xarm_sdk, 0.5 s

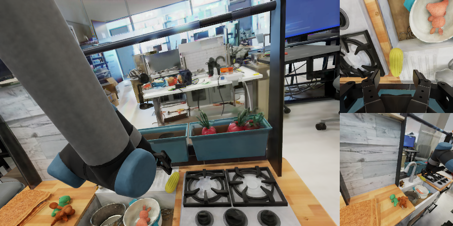R 653 -140 254, 27 -27 -92, 22 95 -22, 58. Camera 246 -323 625, 90 23 -38, 17 -96 -21
arm.set_servo_cartesian([652.7, -139.8, 253.7, -166.8, 18.7, 171.3])
arm.set_gripper_position(580)

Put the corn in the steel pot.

arm.set_servo_cartesian([664.3, -153.1, 210.5, -166.6, 20.2, 168.5])
arm.set_gripper_position(582)
